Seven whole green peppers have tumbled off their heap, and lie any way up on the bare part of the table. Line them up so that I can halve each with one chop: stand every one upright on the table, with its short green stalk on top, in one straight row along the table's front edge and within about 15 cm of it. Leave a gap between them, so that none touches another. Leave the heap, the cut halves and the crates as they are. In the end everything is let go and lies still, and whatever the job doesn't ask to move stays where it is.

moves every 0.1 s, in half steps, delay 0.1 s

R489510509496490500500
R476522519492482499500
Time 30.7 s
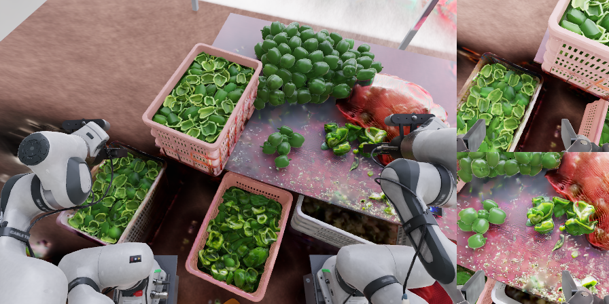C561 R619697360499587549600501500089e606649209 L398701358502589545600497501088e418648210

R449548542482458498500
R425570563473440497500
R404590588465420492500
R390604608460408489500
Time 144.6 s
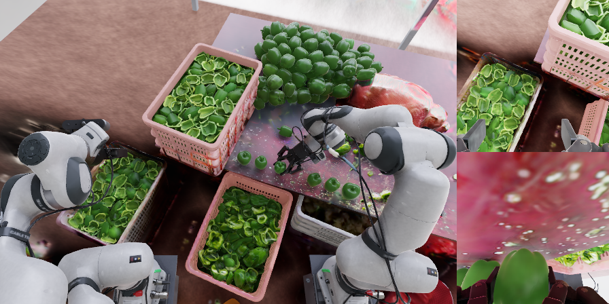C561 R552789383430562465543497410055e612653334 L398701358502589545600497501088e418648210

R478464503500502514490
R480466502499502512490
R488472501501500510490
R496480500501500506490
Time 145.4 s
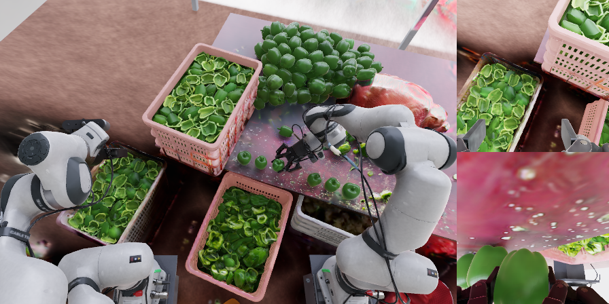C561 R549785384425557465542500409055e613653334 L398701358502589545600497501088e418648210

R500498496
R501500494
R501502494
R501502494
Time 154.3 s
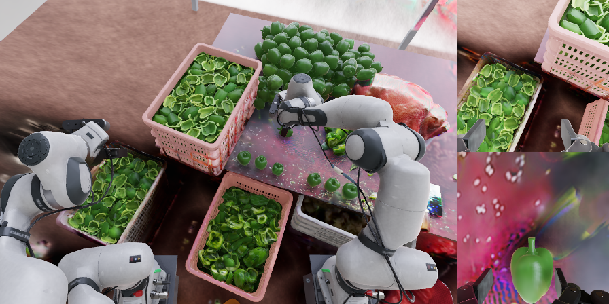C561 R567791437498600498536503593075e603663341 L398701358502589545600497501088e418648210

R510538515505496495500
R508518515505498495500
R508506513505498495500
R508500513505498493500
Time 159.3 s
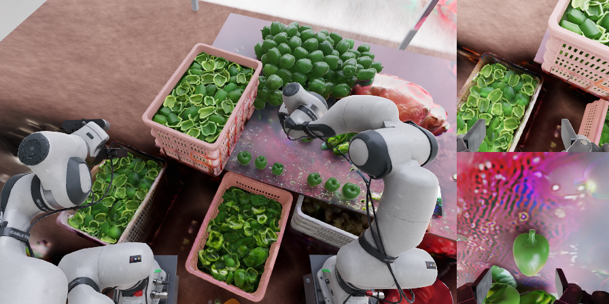C561 R592778428551586507479504598076e597652333 L398701358502589545600497501088e418648210

R519470522521506435500
R521476528517506454500
R520480530515506472500
R519478528512506482500
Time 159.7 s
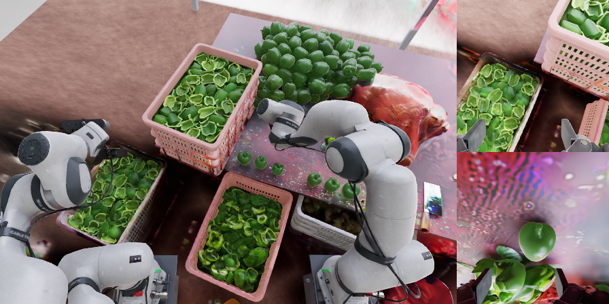C561 R592778427570571512480504598076e587656334 L398701358502589545600497501088e418648210

R515476524511506489500
R511474521511506489500
R506476519509506491500
R502482514507504493500
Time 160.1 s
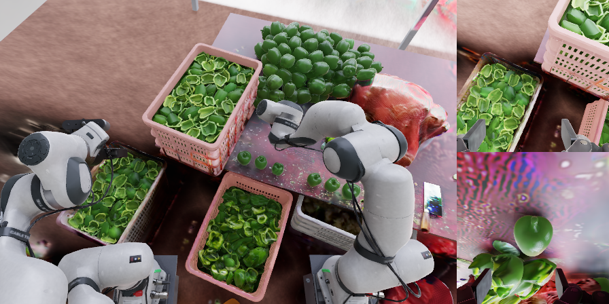C561 R594776429573567512481502598076e586657335 L398701358502589545600497501088e418648210

R499490508505502495500
R500498504
hold
hold
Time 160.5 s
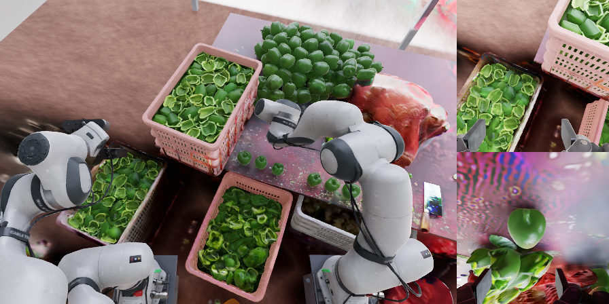C561 R594774431574565513482500598076e584658335 L398701358502589545600497501088e418648210

hold
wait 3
R500512500500502498500
R502524500
R506550501499504494500
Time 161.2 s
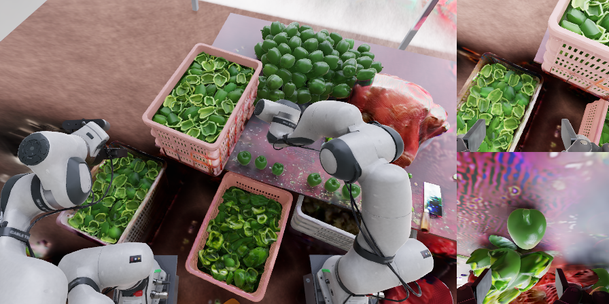C561 R594775431575565513483500599076e584659336 L398701358502589545600497501088e418648210

R510572503501504490500
R513582505501504492500
R513588507501504494500
R511572509
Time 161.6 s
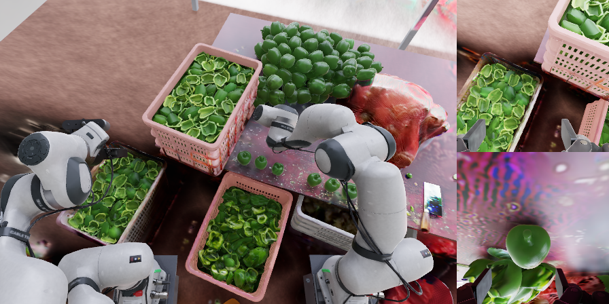C561 R596786430577562511485501599076e583665339 L398701358502589545600497501088e418648210

R509554511
R503532512
R499516510
R495508509
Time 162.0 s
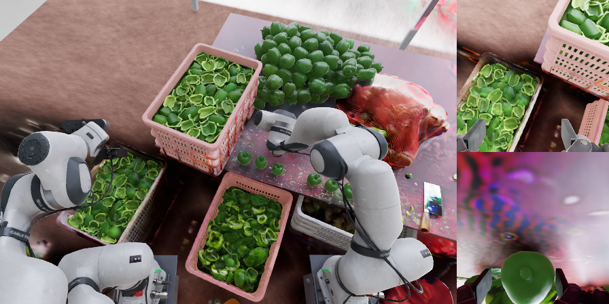C561 R598792430578561510486501599076e582671342 L398701358502589545600497501088e418648210

R495504507
R495504505
R496506504
R496506502500498502460
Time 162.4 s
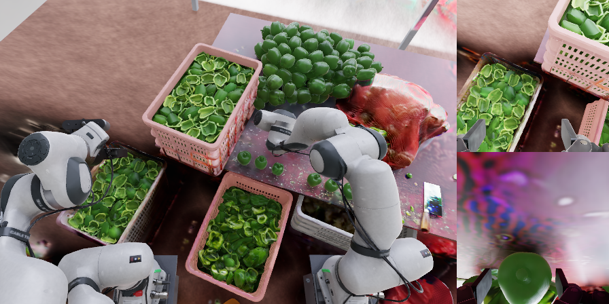C561 R598792431578561511486501599076e582671342 L398701358502589545600497501088e418648210

R498506502500498502460
R498506502500498500460
R500504502500500500460
R500502500500500500460
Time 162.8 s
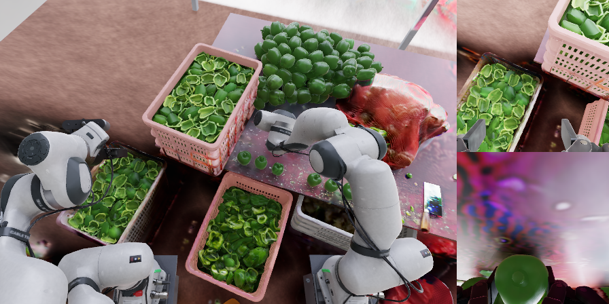C561 R597793431578562511485500599054e582671342 L398701358502589545600497501088e418648210

R500504500500500500460
R500492500500500500460
R500480500
R498458496500502504490
R497438492499502506490
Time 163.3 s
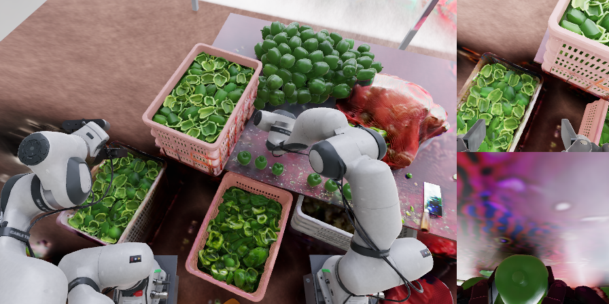C561 R597793431578561512485500599053e582671342 L398701358502589545600497501088e418648210

R489426475496506519490
R482424454494510531490
R475440426491514545490
R473454411490516554490
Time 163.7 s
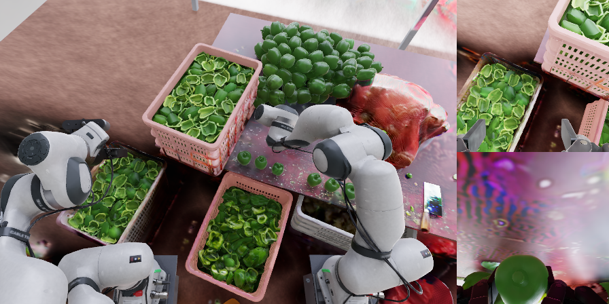C561 R595787431573567510489498599053e584666340 L398701358502589545600497501088e418648210

R474468398491516557490
R473474390491516559490
R471478389493516561490
R466478387495516561490
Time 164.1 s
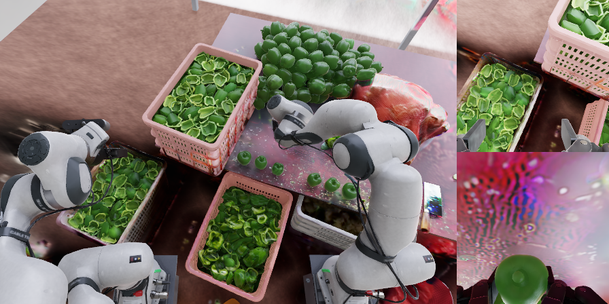C561 R590786422552585502499498600053e593654335 L398701358502589545600497501088e418648210

R466478387497516561490
R467476389499516561490
R467476389501516560490
R467474391505516560490
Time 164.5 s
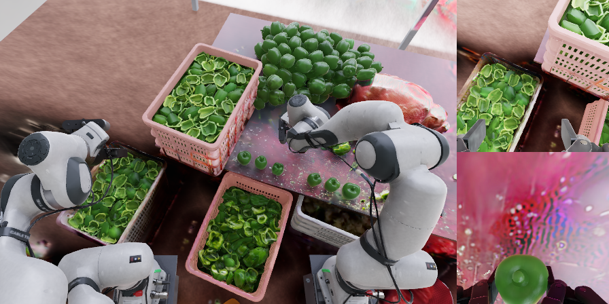C561 R584787411522597498510499600053e603645328 L398701358502589545600497501088e418648210

R469474393507514558490
R471474393509514555490
R473476394513514555490
R474478396514516553490
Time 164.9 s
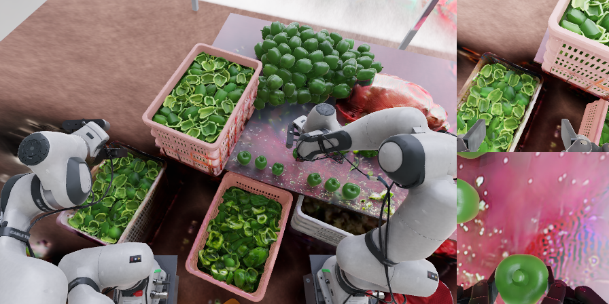C561 R576786398485599502521501598053e615639320 L398701358502589545600497501088e418648210

R478480400516516550490e583474438
R483484403516514548490
R484488415517512542490
R481492428517510538490
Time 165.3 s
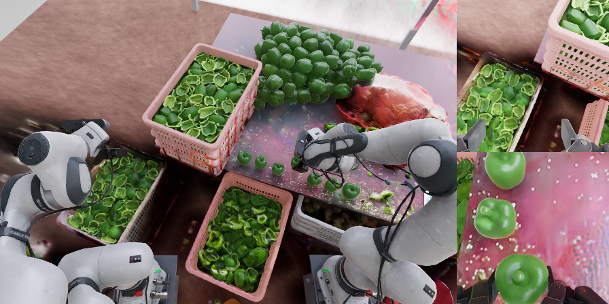C561 R573785387463592510530501595053e626638314 L398701358502589545600497501088e418648210

R480494448514506531490
R477494462511504523490
R482492480508500515490
R484490488505498507490
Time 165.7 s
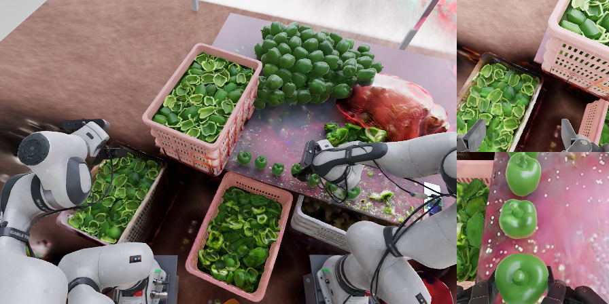C561 R572785379451585518536501593053e643643311 L398701358502589545600497501088e418648210

R491488491
R495488493
R499490492504494498490
R501490492502496498490
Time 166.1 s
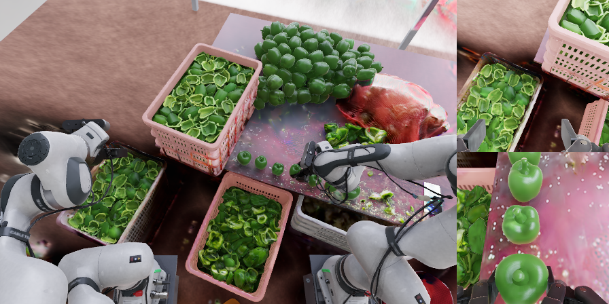C561 R570785379448583519536502593053e646646311 L398701358502589545600497501088e418648210

R503492492
R505496491
R507498493
R507500495
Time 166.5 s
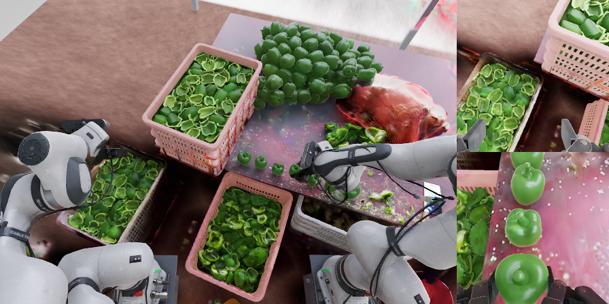C561 R569784379447583519535501594053e647645310 L398701358502589545600497501088e418648210

R506500497
hold
hold
hold
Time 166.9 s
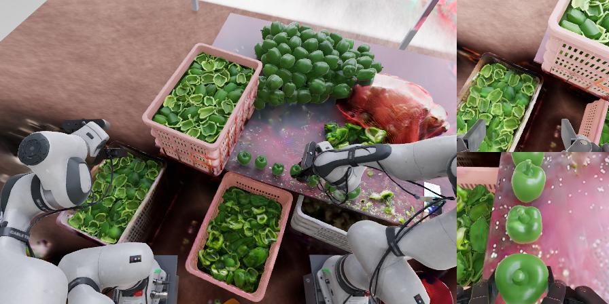C561 R570784378449584519535500594053e646644309 L398701358502589545600497501088e418648210

hold
hold
hold
hold
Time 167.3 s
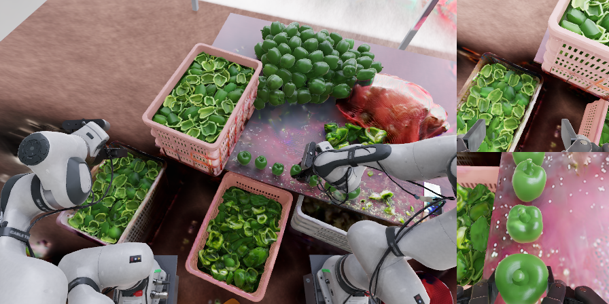C561 R570784378449584519534500594053e645644309 L398701358502589545600497501088e418648210

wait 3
R500508502500500498490
R500514504502500496490
R502526504501500492490
R507536505501500490490
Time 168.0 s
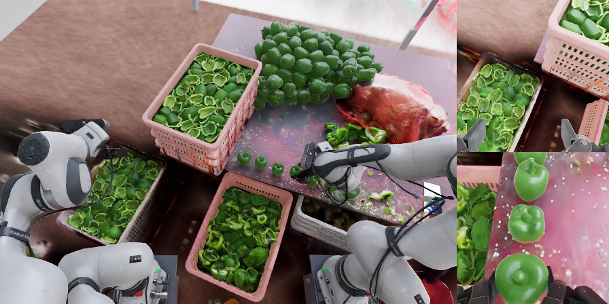C561 R570785377449584518534501594053e645644310 L398701358502589545600497501088e418648210

R509536507503502490490
R507534507503502492490
R507524507504502496490
R505518507
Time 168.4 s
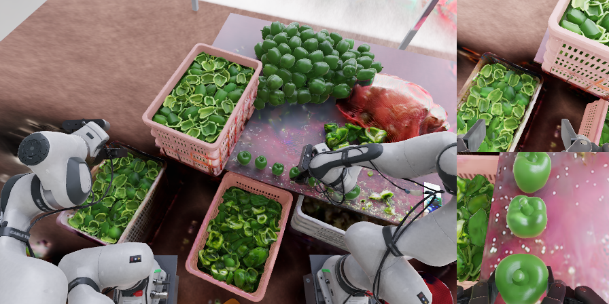C561 R570789377452586517533500594053e642645314 L398701358502589545600497501088e418648210

R505512507
R505510507
R503510506
R500510504
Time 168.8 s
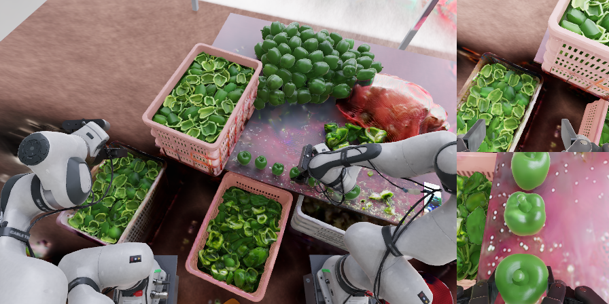C561 R571790378453586517534500594053e641645315 L398701358502589545600497501088e418648210

R498510502502502500536
R496508500502500502536
R496506500500500502536
R498504500500500502527
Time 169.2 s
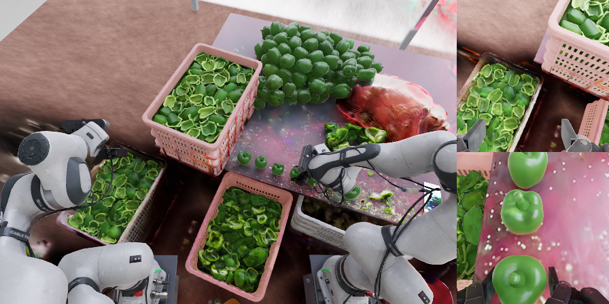C561 R571791378453586519535499594071e642646316 L398701358502589545600497501088e418648210

R502490500500500500518
R506474497500498500509
R511446495
R517420490
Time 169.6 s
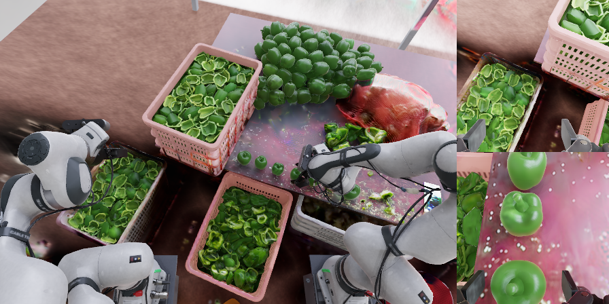C561 R570790379452586519535498594089e642646315 L398701358502589545600497501088e418648210

R526408481
R535410470495498493500
R543420473493488489500
R548430478490480485500
